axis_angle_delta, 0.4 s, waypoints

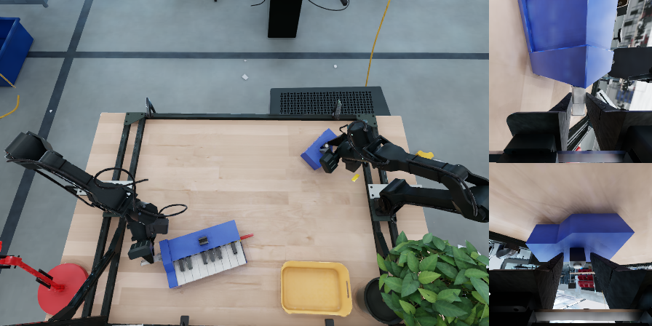R 206 -274 72, 48 51 -71, -73 69 0, 41. L -180 308 50, -73 -24 -63, -60 -20 77, 20. Camera -293 -2 1013, 42 2 -91, 1 -100 -2

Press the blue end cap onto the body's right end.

right position: 0.0 0.0 0.0; rotation: 0.50 -0.19 -0.85 0.3; gripper: 1.1
left position: 0.0 0.0 0.0; rotation: -0.27 -0.62 0.73 0.5; gripper: 0.7
